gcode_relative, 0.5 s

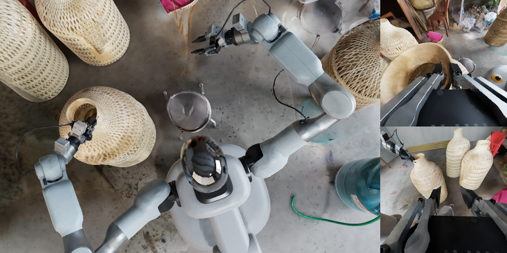R 510 -111 827, 29 83 -48, 90 -40 -14, 45. L 404 375 725, 61 -55 -57, -73 -67 -15, 14. Camera 6 -6 1963, 18 1 -98, -32 -94 -7

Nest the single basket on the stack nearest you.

T1 G91 G1 X0.0 Y0.0 Z0.0 A0.0 B0.0 C0.0 S46.1
T2 G91 G1 X0.3 Y0.3 Z-11.6 A-0.5 B0.0 C0.0 S0.0
